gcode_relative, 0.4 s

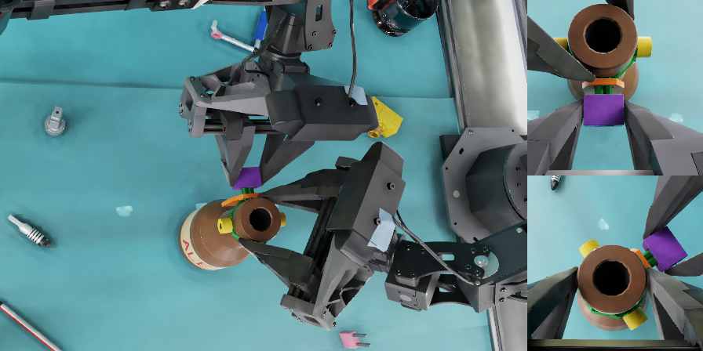R -45 -19 163, 35 61 -71, 87 -50 0, 43. L 2 -16 153, -66 1 -75, -3 100 4, 25. Camera -114 199 696, 19 -38 -90, -9 -92 37

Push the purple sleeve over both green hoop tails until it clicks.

T1 G91 G1 X-0.5 Y-0.1 Z-1.5 A0.0 B0.0 C0.0 S0.0
T2 G91 G1 X-6.5 Y-0.4 Z0.0 A0.0 B0.3 C0.0 S0.0
